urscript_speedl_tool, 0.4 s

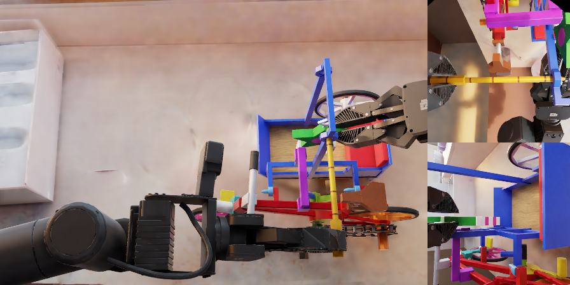R 158 701 252, -83 56 0, -1 0 -100, 14. L 127 649 78, 97 26 -1, 26 -97 0, 14. Camera 909, -6 94 33, 100 6 0

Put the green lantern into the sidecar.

speedl(in_tool([0.002, 0.000, -0.007, 0.00, 0.00, 0.00]), a=5) # right
rq_move(231) # right
speedl(in_tool([0.009, 0.000, -0.001, 0.00, -0.01, 0.00]), a=5) # left
rq_move(255) # left
